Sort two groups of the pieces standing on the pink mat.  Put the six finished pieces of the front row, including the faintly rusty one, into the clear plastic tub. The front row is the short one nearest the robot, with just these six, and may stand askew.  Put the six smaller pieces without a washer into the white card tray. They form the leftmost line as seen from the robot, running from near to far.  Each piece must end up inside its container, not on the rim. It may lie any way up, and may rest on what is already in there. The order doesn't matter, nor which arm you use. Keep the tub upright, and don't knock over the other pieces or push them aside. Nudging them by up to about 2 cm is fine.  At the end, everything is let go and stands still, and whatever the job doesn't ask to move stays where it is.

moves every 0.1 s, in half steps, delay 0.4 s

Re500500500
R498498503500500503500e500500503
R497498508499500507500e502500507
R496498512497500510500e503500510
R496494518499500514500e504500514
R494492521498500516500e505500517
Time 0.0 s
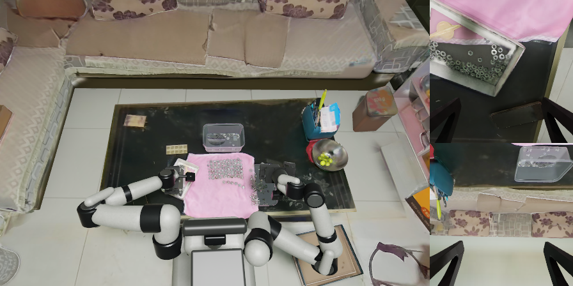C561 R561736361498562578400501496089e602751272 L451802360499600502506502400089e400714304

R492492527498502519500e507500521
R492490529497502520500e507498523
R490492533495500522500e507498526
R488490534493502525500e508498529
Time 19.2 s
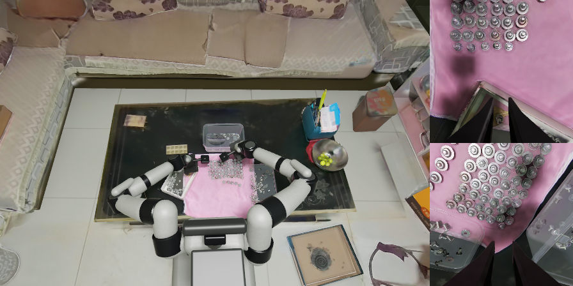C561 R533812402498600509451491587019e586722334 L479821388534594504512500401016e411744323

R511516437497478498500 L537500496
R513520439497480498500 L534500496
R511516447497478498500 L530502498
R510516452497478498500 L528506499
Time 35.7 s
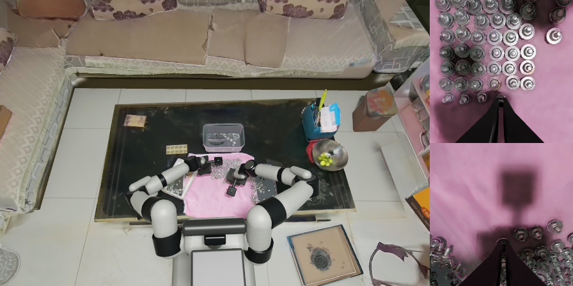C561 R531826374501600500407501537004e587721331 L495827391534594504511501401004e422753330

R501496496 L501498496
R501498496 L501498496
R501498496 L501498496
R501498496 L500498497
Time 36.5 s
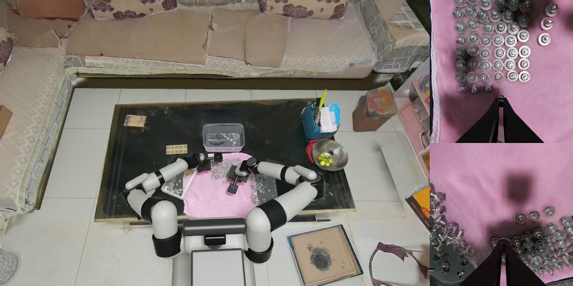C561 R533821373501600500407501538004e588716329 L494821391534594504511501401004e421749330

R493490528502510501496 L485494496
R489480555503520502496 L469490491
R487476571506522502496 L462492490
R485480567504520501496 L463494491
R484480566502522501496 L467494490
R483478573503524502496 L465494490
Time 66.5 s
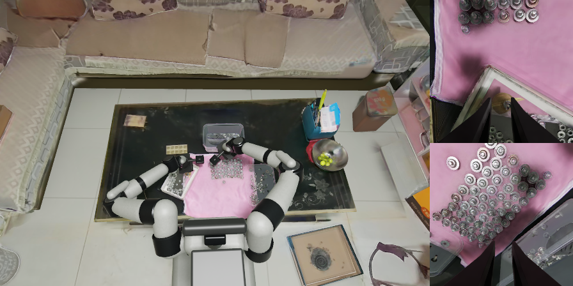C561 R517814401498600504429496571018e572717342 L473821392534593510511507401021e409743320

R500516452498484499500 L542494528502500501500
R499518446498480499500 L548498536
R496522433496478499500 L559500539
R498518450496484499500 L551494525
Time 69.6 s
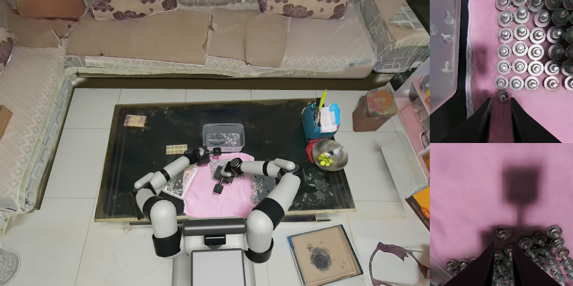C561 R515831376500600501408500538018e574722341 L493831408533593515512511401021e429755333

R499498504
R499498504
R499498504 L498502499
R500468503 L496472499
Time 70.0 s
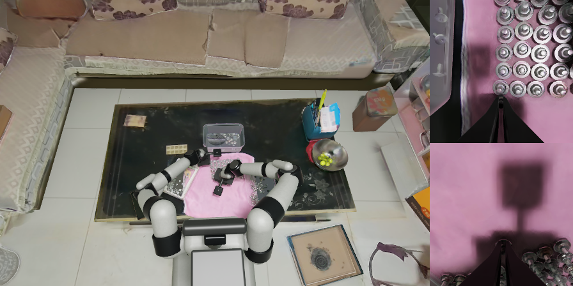C561 R515835375500600499407501538004e573724342 L494834408534593515511511401004e429757333

R500438500 L494442498
R503424500 L497424498
R510430503 L497428500
R508458503 L497460498
R505482504 L500486497
R504498498 L502498494
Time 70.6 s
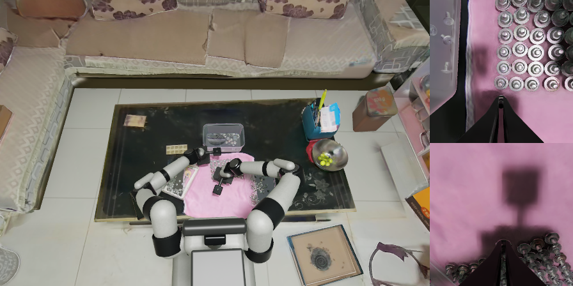C561 R514827375500600499407501537004e574720341 L493826408534593515511512401004e428754333

R504500495 L503500492
R504500495 L503500492
R502500497 L503500492
L504500495
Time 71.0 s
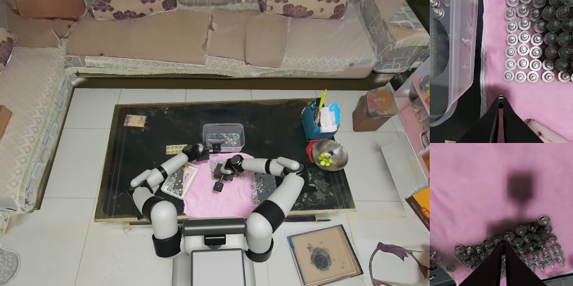C561 R515821376501600501407500537004e576715339 L492821409533593516511513401004e426750334

hold
hold
hold
R509490525502510501496 L484494482
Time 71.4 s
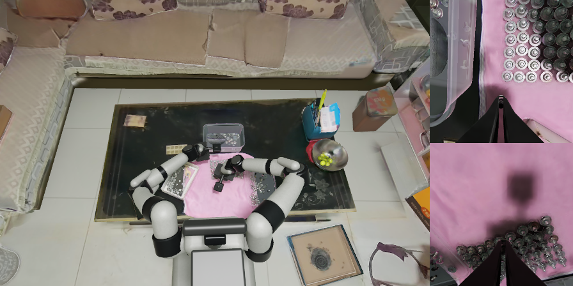C561 R515821376501600500407501538004e576715339 L492821409534593515511512401004e425750333

R520480552503518502496 L469490465497500500496
R526478567504522501496 L459492465
R529478566503524500496 L456498468
R523478564504524501496 L460496466500498500496
R524474573506526502496 L460498463497498500496
R526476574504526501496 L457502464
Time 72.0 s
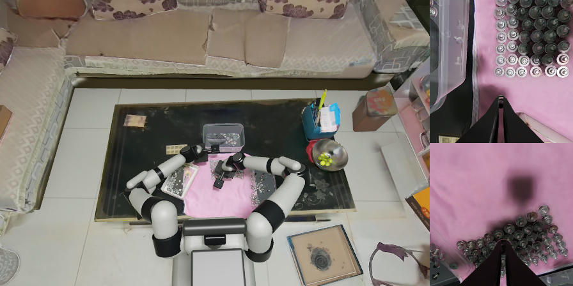C561 R518818383499600501411499546004e577715339 L488819404534593513511510401004e420748331

R526476574503528500496 L457502464
R519476573504526501496 L459502462500500500496
R505480571503524502496 L459504462
R504482572503526502496 L459502465499500502496
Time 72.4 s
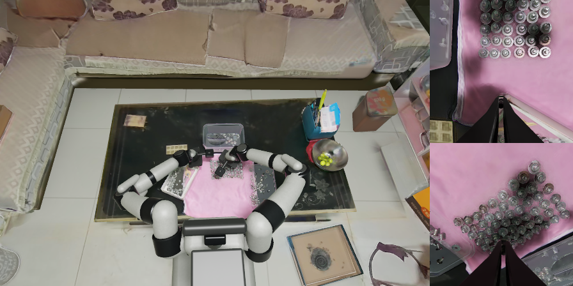C561 R522813395498600503420497560004e577715339 L481817396534593511511508401004e413745325

R503484574504526501496 L460502463
R500488574504524501496 L462502465500500500496
R495492575503524502496 L460502463498500499496
R493494573503524502496 L459504462
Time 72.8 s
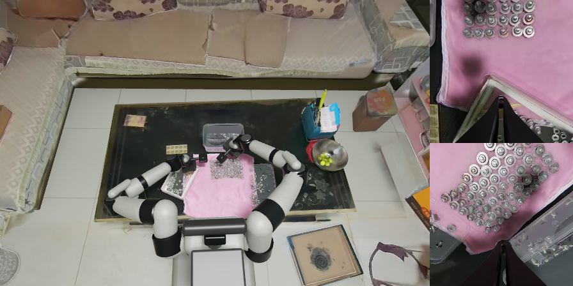C561 R526809410498600505432495574004e574717342 L474818388534594510511506401004e407741319

R490506574504524501496 L460504463
R489514575504524501496 L461508462499498502496
R485520570503524502496 L461510462
R483542548502524501496 L466520468
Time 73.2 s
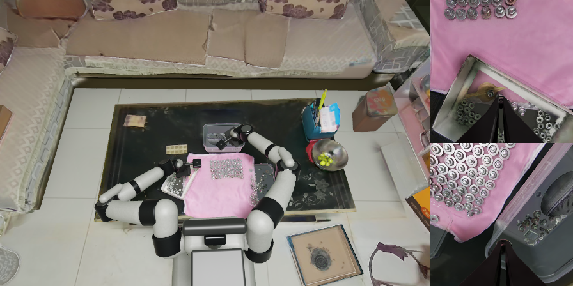C561 R527806424498600507447493584004e567721346 L466818381534594508511504401004e402736312

R481562531503522500496 L470530474500500500496
R481572521502520501496 L474536475
R486548512502514501496 L480524487
R486536502502510501496 L484526498500500503496
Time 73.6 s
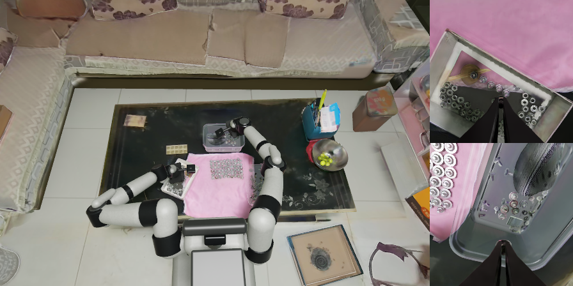C561 R527809439498599511463489592004e555728351 L459819374534594507512503401004e399732307

R486530504504510501496 L492526507
R493534505504512501496 L495528503
R500536500501510498496 L502522501501500498496
R497528500501508498496 L498518503
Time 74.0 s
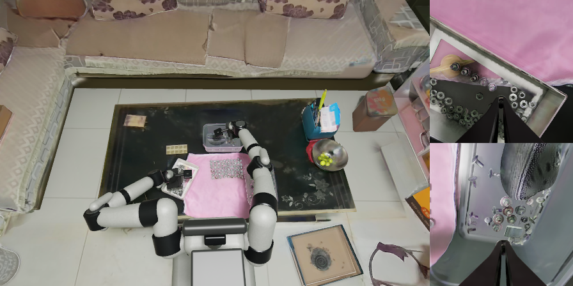C561 R526820441499599511474489596004e545734354 L456824370534594505511501401004e398732304

R493520499 L496516505
R493516499503504500496 L497512508
R497512500 L497512508502500501496
R496508505503506500496 L497512508
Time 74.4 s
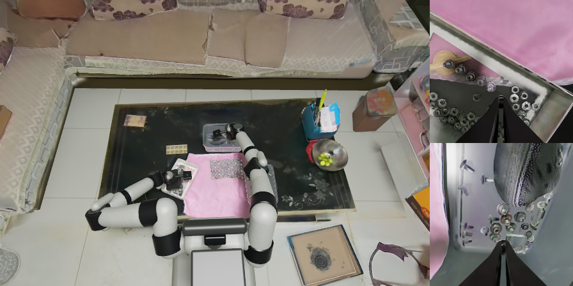C561 R526826441499599512481488597004e543738354 L456829369535594504512500401004e398734305

R495510503 L498510506
R494512501500504500496 L498510503
R491508498 L496508505
R492504501501502498516 L496506505502500501514
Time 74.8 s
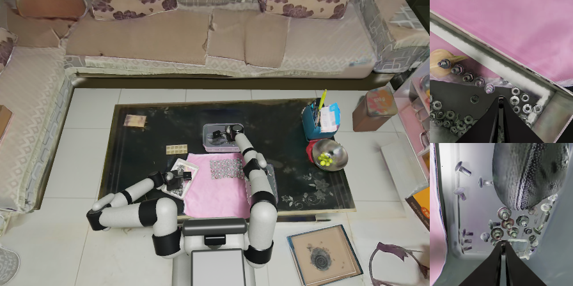C561 R526828441500599513483487598004e543740354 L456831369534594504512500401004e399735305

R493500502501500498516 L498504506502500501513
R493498502503500500513 L495502506503500500511
R496498502 L495502506
R498498503 L495504503
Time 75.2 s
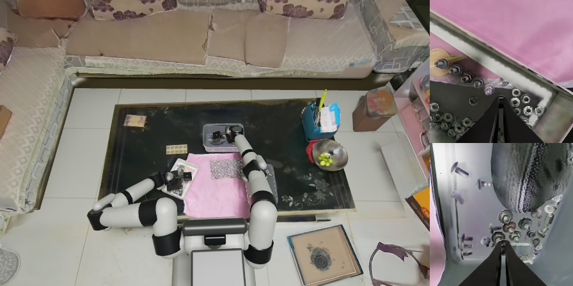C561 R526830441500599512485488598006e542742353 L456832369534594504512500401005e399736305

R502496504 L496502505
L498502503
hold
R497498500
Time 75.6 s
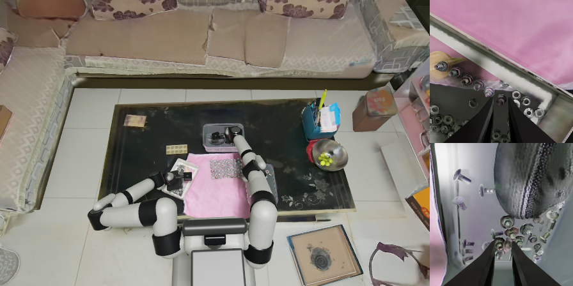C561 R525831441499599513485487598018e542742353 L456832369535594504511500401016e399736305

hold
hold
R500468500 L500480500
R500438500 L500458500
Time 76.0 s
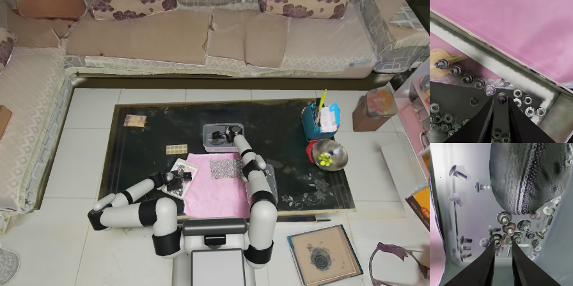C561 R525830441500599513486487598018e542741353 L456832370535594504512500401016e399736305

R509408512 L501444498
R519400518 L502442501
R517412508 L501446493
R512418497 L503446487
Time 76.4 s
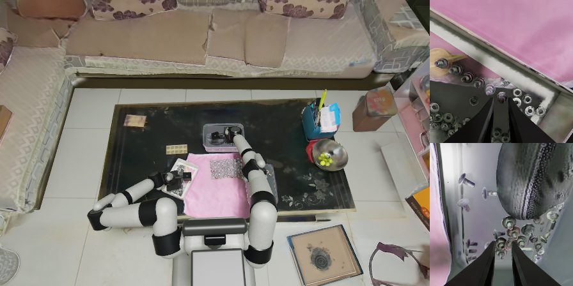C561 R523827438499599511484489598018e543737353 L456830369535594505512500401016e398735305

R513428487 L504446482
R516434482 L502448478
R514460488 L502470481
R514488496 L500488487
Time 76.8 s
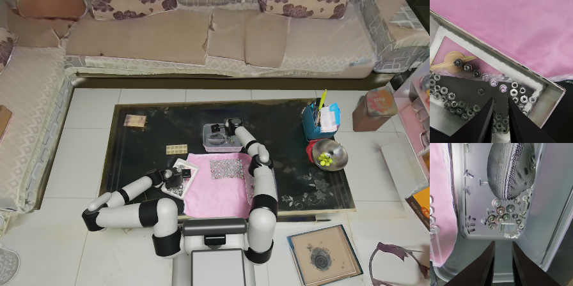C561 R523809441499599514485486598018e548726353 L456819369535594506512502401016e397728303

R509502495 L502498491
R505506494 L505500491
R507506495 L506500492
R507506495 L506498492
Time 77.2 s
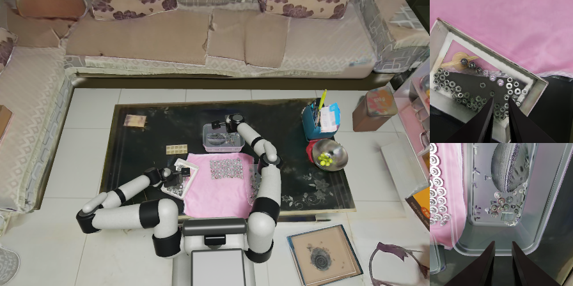C561 R524800440499599515485485598018e554720351 L455813368534594507512503401016e397722301

R505504497 L503498492
R504502498 L504500495
hold
hold
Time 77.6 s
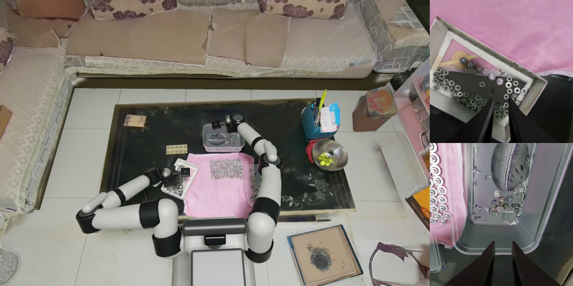C561 R525800439499599515486485598018e554720351 L455813367534594505512501401016e397722301

hold
hold
hold
hold
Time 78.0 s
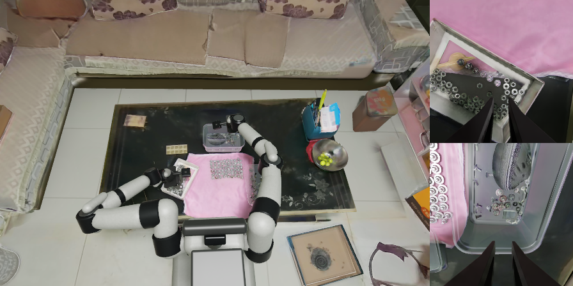C561 R525800439500599514486486598018e554720351 L456813367535594505511501401016e397722301

hold
hold
hold
hold
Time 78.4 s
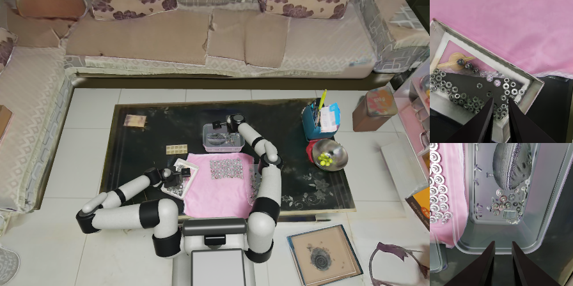C561 R525800439500599514486486598018e554720351 L456813367535594505511501401016e397722301

hold
hold
hold
hold
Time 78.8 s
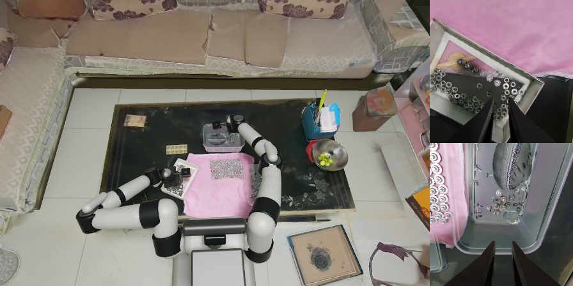C561 R525800439500599514486486598018e554720351 L456813367535594505511501401016e397722301

done
